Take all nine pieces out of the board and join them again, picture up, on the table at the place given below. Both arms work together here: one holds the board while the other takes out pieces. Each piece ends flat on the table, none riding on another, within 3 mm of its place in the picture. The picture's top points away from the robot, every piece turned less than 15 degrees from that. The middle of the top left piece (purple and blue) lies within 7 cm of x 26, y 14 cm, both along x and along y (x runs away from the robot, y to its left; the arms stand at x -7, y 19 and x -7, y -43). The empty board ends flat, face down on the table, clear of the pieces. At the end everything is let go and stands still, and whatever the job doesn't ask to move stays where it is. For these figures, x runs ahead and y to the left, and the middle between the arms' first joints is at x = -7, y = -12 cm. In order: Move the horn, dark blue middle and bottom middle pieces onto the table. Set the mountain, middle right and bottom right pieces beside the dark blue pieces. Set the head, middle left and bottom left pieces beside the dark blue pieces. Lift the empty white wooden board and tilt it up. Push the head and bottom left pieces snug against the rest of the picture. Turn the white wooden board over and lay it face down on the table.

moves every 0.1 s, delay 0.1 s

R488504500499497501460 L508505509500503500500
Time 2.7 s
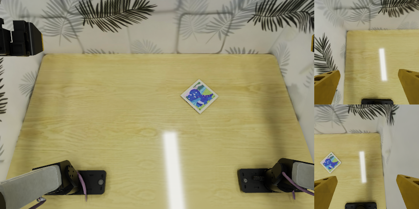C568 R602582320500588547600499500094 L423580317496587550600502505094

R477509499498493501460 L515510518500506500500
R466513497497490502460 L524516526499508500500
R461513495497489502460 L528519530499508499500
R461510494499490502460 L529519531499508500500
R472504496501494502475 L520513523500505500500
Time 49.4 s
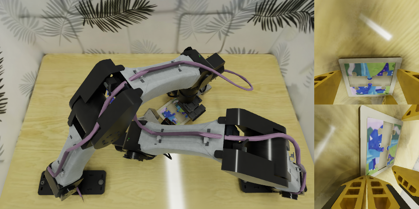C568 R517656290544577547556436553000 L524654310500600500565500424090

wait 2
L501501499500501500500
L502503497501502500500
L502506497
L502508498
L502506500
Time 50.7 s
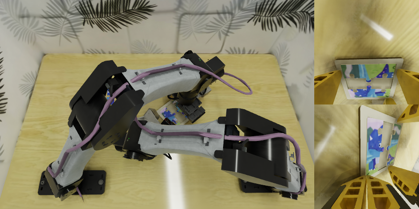C568 R517656290544577547556436553000 L524656310500600501564501423090

L501503501
L501503501
L501503501
L501503501
L500503501
L500503500
L500503500
L499503500
L499503500
L499503500
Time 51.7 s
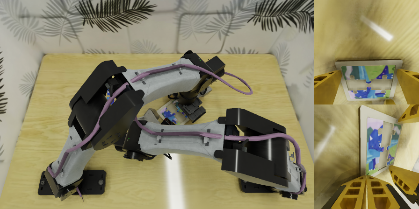C568 R517656290544577547556436553000 L525656310500600502564501423090

L499503499499500501491
L499503499499500501491
L498503499499500501494
L497503499
L498502499
L498502499
L498502498
L498502498
L498502498
L498502499
L498502499
L498502499
L498502498
L498502498
L498502498
L498502499
L498502499
L498502499
L499502498
L499502498499500501509
L499501499499500501509
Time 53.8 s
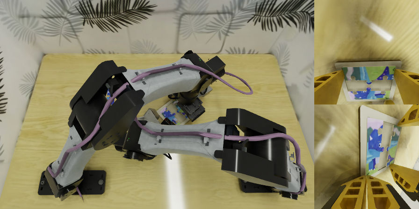C568 R517656290544577547556436553000 L525656310501600502564501423082

L499502498499500501506
L500502497
L500502497
L500502497
L501502497499500500491
L501502496499500500491
L500502498499500500495
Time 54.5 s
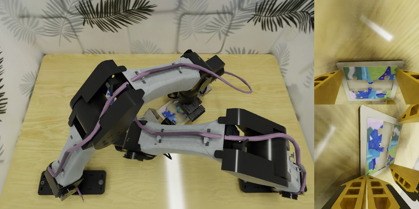C568 R517656290544577547556436553000 L525656311500600501564501423084

L499502499
L499502499
L499502499
L499501499
L499501499
hold
L499501499
L499501499
L499501499
L499501498
L499501498
L499501498
L499501499
hold
L499501499
L499501499
L500497499500500499500
L501492500501500498500
L502488501502500497500
L503484501503500496500
L503484501503500497500
L503484502502500497500
L503484502502500497500
L503484502502500497500
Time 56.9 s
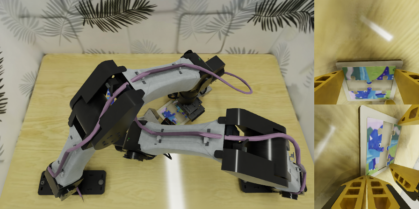C568 R517656290544577547556436553000 L525656310501600501564501423081

L503484501502500497500
L503484501502500497500
L503485502502500497500
L503485502502500497500
L504485502503500497500
L506486504503500495500
L507487505503500495500
L506493504502500497500
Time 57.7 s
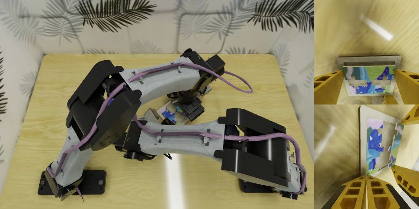C568 R517656290544577547556436553000 L524653310501600501564501423081

L504499503
L504502502
L504502502
L503502502
L502502502
